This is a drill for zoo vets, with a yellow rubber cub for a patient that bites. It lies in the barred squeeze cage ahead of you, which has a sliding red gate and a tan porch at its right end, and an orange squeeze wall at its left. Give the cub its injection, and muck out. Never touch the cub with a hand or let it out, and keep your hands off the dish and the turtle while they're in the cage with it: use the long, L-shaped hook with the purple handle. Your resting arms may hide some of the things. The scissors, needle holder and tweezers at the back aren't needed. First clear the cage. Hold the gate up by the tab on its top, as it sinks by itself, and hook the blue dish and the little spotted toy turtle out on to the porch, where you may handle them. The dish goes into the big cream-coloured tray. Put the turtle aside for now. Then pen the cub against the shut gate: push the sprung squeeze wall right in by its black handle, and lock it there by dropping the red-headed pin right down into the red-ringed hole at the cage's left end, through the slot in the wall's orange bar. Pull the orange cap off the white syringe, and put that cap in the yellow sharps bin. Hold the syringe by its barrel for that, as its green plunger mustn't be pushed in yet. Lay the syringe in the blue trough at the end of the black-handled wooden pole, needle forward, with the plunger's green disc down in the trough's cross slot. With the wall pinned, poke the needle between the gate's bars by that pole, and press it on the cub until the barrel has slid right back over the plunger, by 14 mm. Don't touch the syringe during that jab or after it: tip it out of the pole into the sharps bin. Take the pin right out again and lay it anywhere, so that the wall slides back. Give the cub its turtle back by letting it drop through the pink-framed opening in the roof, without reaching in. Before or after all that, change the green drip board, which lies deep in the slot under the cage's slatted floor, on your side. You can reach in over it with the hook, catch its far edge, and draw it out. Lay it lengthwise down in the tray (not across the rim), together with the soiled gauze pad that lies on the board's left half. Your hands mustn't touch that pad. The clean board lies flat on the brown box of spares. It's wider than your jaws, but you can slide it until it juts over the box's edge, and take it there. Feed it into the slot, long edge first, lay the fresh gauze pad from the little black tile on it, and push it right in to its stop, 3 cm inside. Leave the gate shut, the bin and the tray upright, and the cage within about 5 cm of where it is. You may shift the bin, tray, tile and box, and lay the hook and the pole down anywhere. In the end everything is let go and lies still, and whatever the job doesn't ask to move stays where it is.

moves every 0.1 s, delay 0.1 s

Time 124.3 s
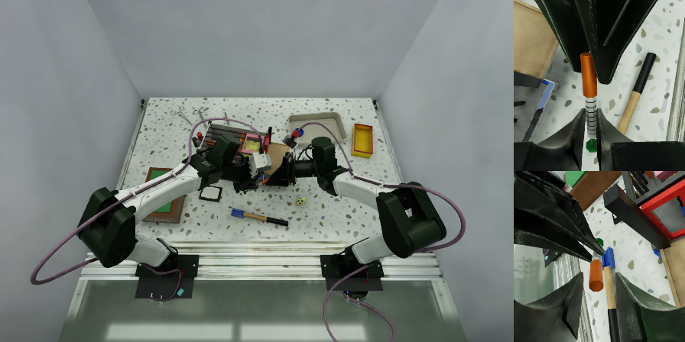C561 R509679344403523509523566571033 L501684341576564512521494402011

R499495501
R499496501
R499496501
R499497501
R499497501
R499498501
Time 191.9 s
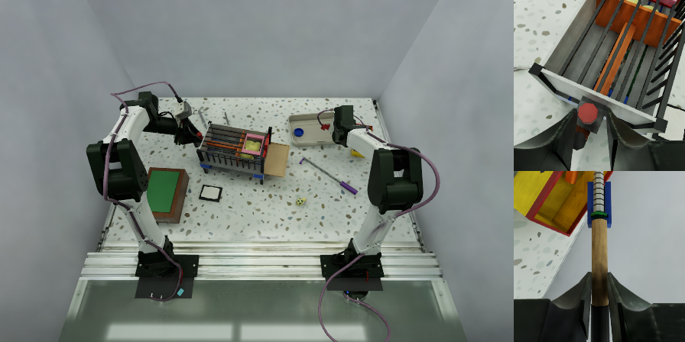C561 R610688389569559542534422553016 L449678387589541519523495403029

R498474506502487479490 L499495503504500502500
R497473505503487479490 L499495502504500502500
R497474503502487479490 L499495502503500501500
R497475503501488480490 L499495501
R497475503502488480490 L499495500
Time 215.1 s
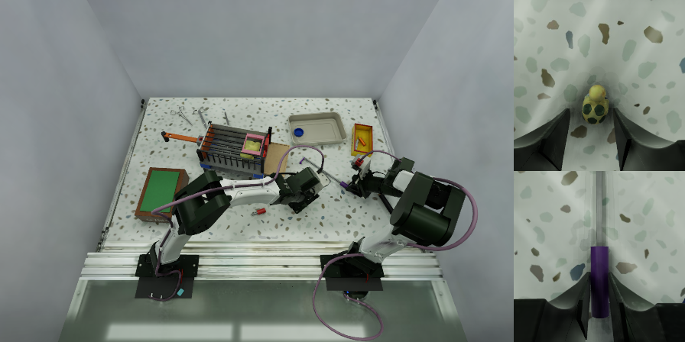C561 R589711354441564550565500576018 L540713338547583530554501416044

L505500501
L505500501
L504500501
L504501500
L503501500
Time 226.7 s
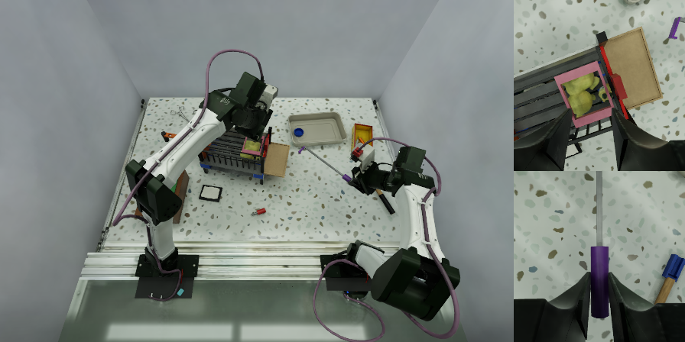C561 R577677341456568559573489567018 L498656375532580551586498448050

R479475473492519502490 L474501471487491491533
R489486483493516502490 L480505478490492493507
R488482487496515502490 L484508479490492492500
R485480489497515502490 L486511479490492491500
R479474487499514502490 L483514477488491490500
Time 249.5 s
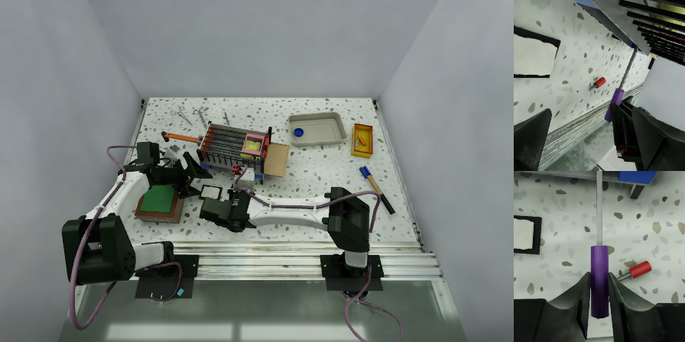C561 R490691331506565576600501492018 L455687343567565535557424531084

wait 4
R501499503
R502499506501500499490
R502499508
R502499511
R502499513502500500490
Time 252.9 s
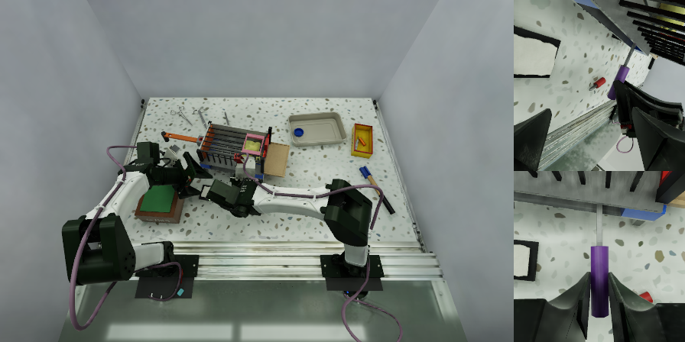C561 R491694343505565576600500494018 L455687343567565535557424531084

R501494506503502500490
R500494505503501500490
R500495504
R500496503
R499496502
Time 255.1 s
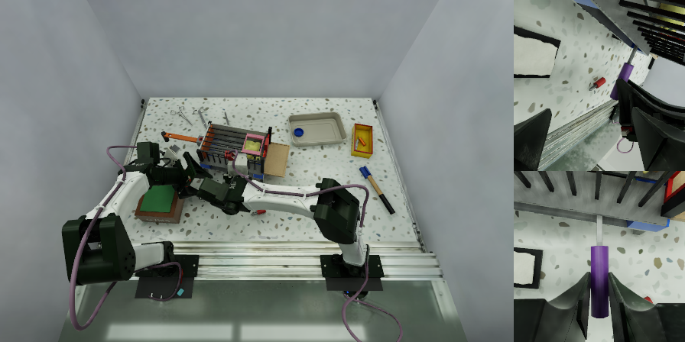C561 R487691344511561578599490494018 L455687343567565535557424531084

R513504493500501486490
R514503489499501491490
R512503486499501494490
R510503482499501494490
R507504479499501495490
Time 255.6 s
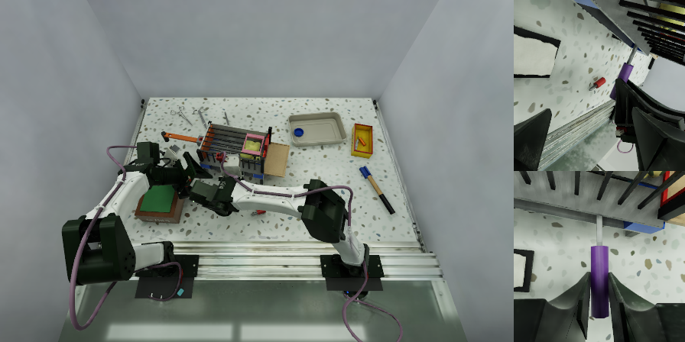C561 R488691344518559579598479493018 L455687343567565535557424531084

R505505474499500496490
R503506471498500496490
R503507469498500496490
R504507469497500496490
R505507474497500496490
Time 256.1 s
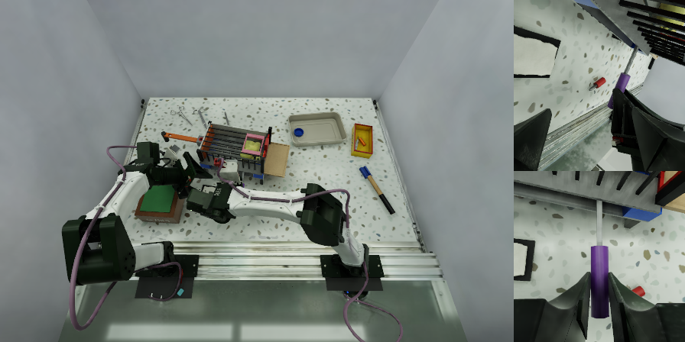C561 R486690339519557580597479492018 L455687343567565535557424531084

R506507475496500496490
R506508477496501496490
R506508476496500496490
R506508477496500496490
R508510477495500496490
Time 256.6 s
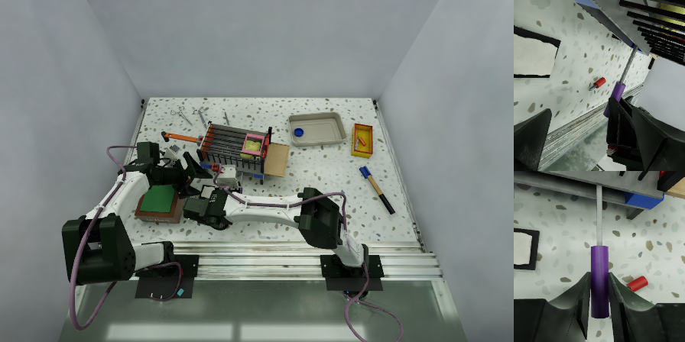C561 R485690335518556581598480492018 L455687343567565535557424531084

R509512478494500496490
R510514477493501495490
R510514478492501495490
R510513480492500495490
R510513481492500495490
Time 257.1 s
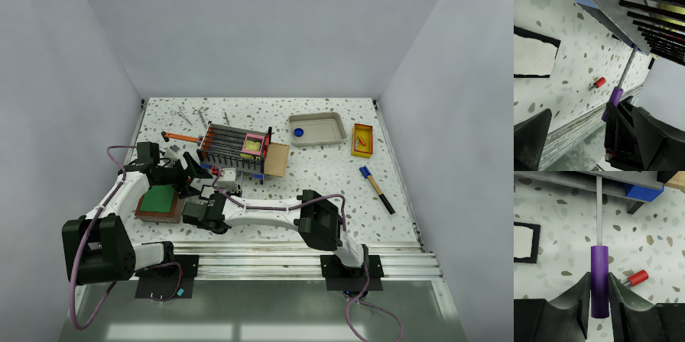C561 R485690333518556581598481491018 L455687343567565535557424531084

R510514482492500495490
R510514482492500495490
R510514482492500495490
R509513483493500495490
R508513485493500496490
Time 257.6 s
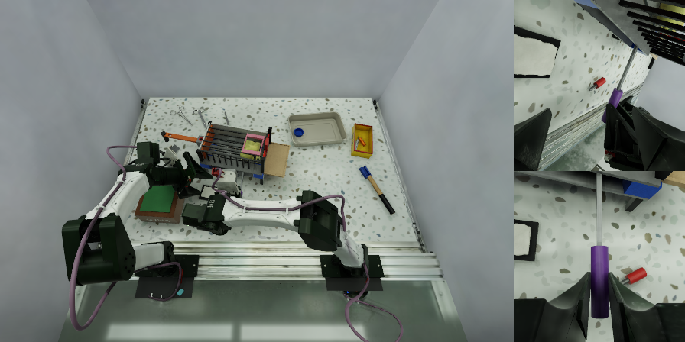C561 R485690332519557580598480491018 L455687343567565535557424531084

R507513489493500496490
R506512492494500497490
R505511494495500497490
R504509496496500498490
R503507497497500498490
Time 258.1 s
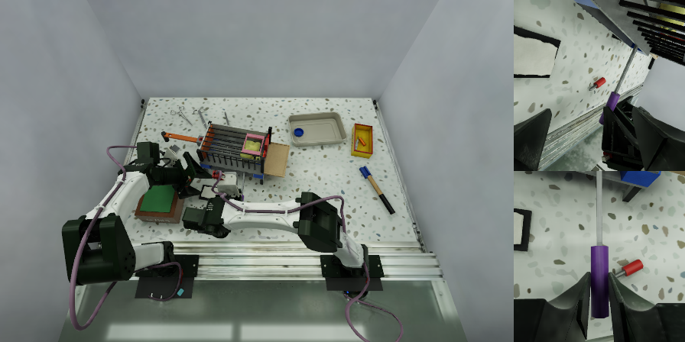C561 R487692329520559578597477492018 L455687343567565535557424531084

R502504499
hold
hold
R500498502
R499498503
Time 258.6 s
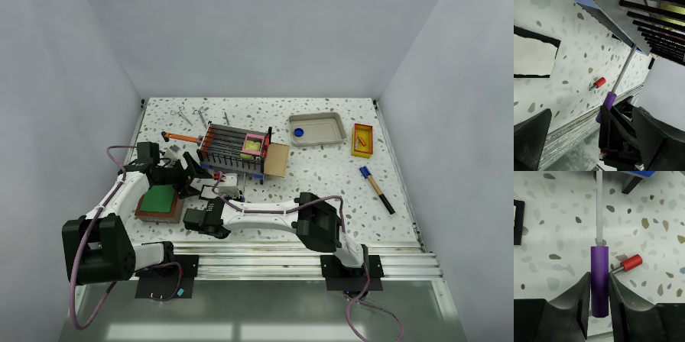C561 R487694328521561576597476493018 L455687343567565535557424531084

R499498502
R499498502
R499497502
R499498502
R499498502
R499498502
R499498502
R499498502
R499498502 L501499499496494501500
R499498502 L501497498493487502500
R499498501 L499497497490480502500
R499498501 L498497496489476502500
R499498501 L498502495486474502500
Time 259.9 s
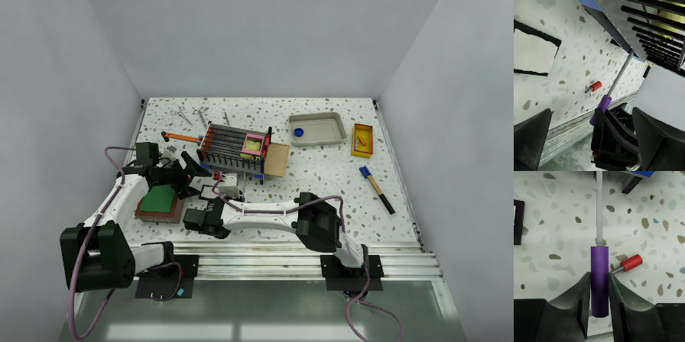C561 R487694328521561576597476493018 L455685343562568539554426540084

R499498502 L497507497485473501500
R499498502 L496509497484473501500
R499498501 L494511496484472501500
R499498501 L493510495484472501500
R499498501 L492510493484472501500
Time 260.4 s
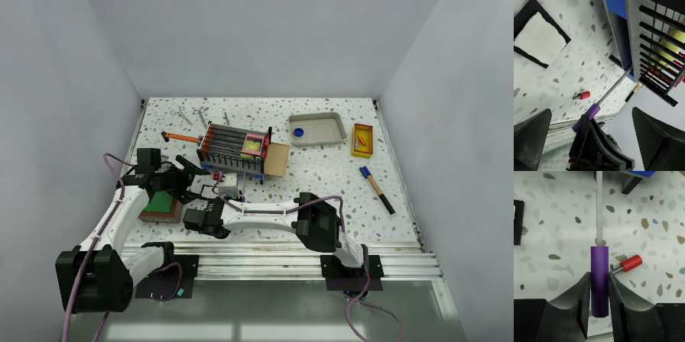C561 R488694328521561576597476493018 L455685342548575546538435566084

R499498501 L491511491483471501500
R499498501 L490512489483471501500
R499498501 L489515487483471502500
R499498501 L487518486483471502500
R499498501 L486522485483471502500
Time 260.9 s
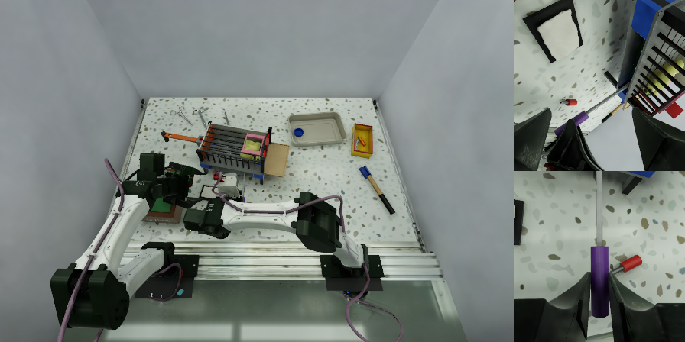C561 R488694328521561576597475493018 L453686340536581547518445582084

R499498501 L485524485484473502500
R499498501 L487523487487477502500
R499498501 L488521489489481502500
R499498501 L490518491492484502500
R499498500 L491517491493487502500
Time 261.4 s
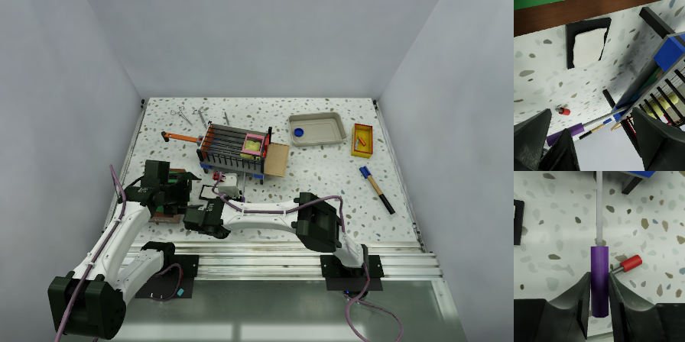C561 R488694328521561576597475493018 L450691336524587542494458590084

R499498500 L492516491494488502500
R499498500 L492516491494489502500
R499498501 L492516491494489502500
L493514492494491502500
L495512493495494502500
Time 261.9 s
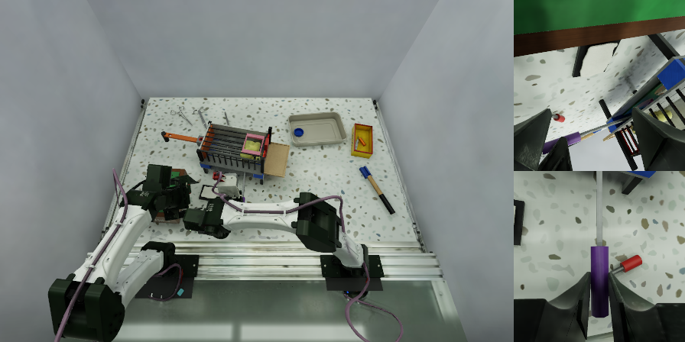C561 R487694328521561576597476493018 L449694334521589541484462591084

L496509494497496502500
L496509494497498503500
L497509494497498503500
L497508495497498503500
L497507495497499502500
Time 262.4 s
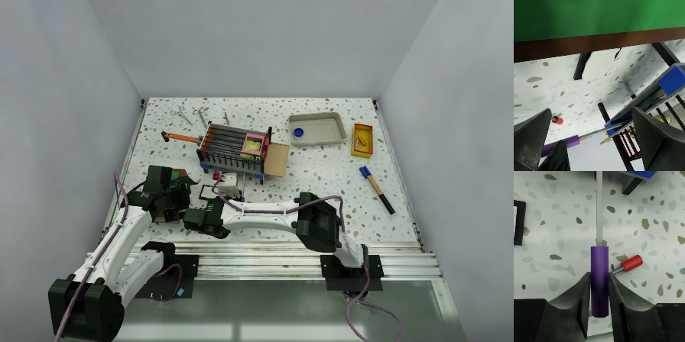C561 R487694328521561576597476493018 L448695334519589540482463591084

L497505496
L498503498
L498502499
hold
hold
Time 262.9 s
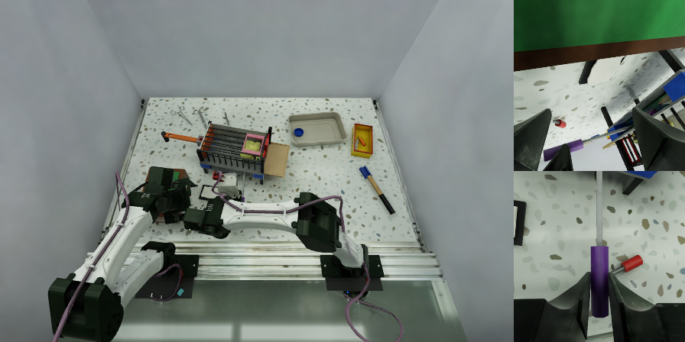C561 R487693328521561576597476493018 L448697333517591538481465592084

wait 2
R501499505500501502490
R500498510499503505490
R500497513499504507490
R499495515498504509490
R499494515497504510490
R498493512497503511490
R498493510496503510490
R498493508496502509490
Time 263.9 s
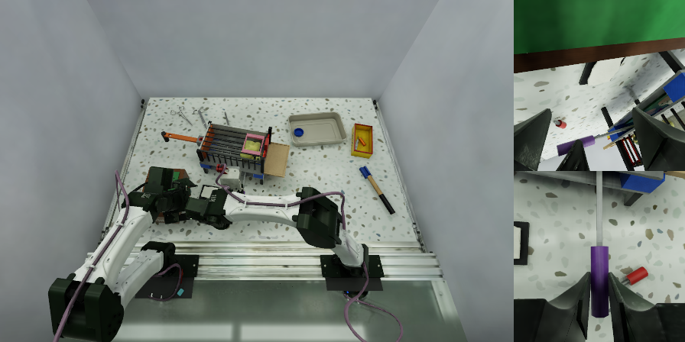C561 R487693334521562576598482488018 L448697333517591539482464592084

R499495509496502506490
R499495509496502506490
R498495509496502505490
R496495510497502506490
R495496510497502506490
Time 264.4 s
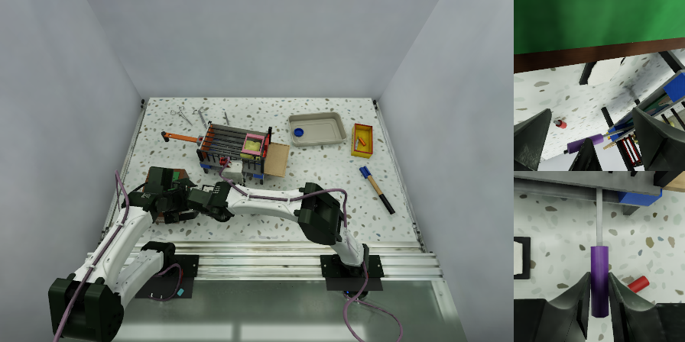C561 R488692339522563575598485485018 L448697333517591539482464592084

R496498511497502504490
R495499511497501504490
R495501511497501503490
R497505509497501502490
R497505507
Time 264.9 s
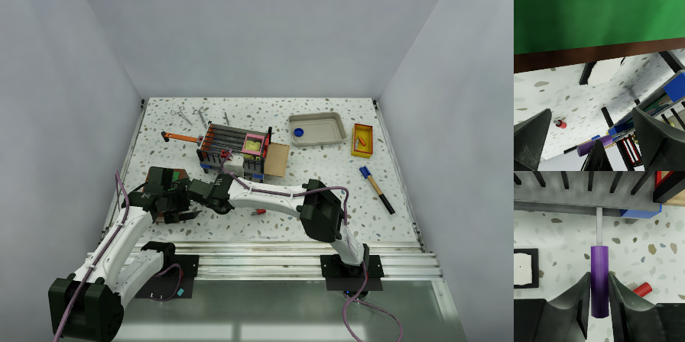C561 R487690343522564574598487483018 L448697333517591539482464592084

R497506504
R497508501
R496510501498500501490
R496512501497500500490
R497514501
R497513500
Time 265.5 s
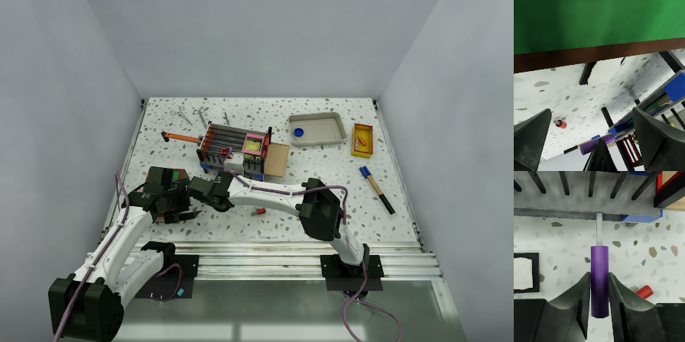C561 R487691344522564574598487482018 L448697333517591539482464592084

R498511500
R498510500
R499510500
R498510500
R498510500
R499510500
R499508499
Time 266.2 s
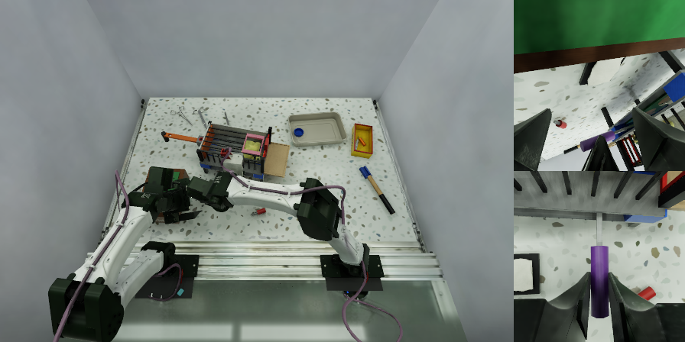C561 R487692344522564574597487482018 L448697333517591539482464592084

R500507498
R500507498
R499507498
R500506498
R501506498
R501505497
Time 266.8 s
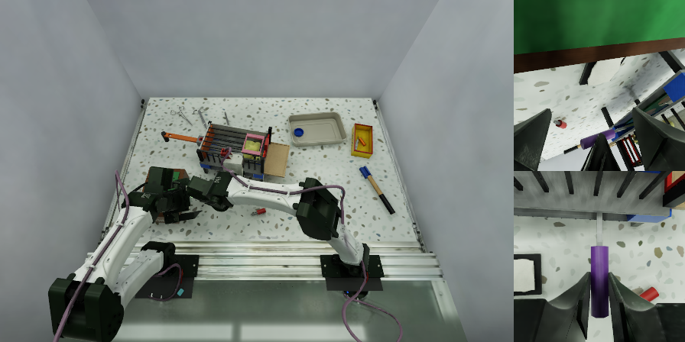C561 R486693344522565573598487482018 L448697333517591539482464592084

R501503498
R501502498
R501501498
R501501498
R501501498
R501501498
R501501498
R501501498
R501501498
R501501498
R501501498
R500501495
R498501491
R498501490
R498501490
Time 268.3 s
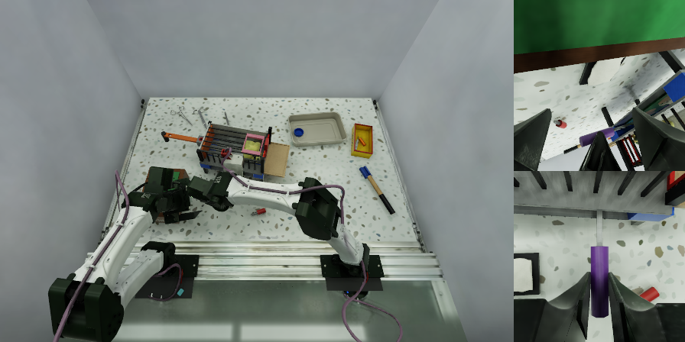C561 R486694344522565572598487482018 L448697333517591539482464592084

R497499488
R497498486
R497497485
R496497484501500501490
R497496483501499501490
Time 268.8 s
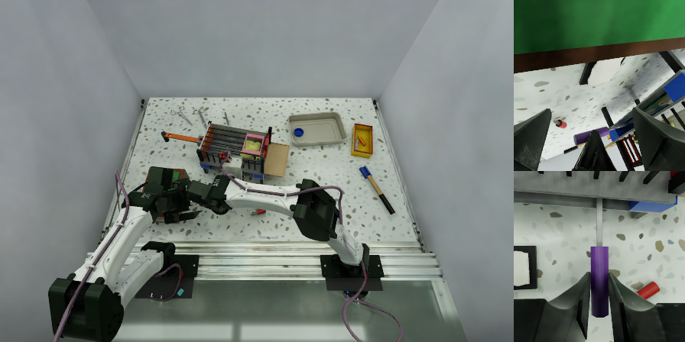C561 R486695342522566572597486483018 L448697333517591539482464592084

R498496480
R499496479501498501490
R500495478
R500492479502498502490
R499489482502499503490
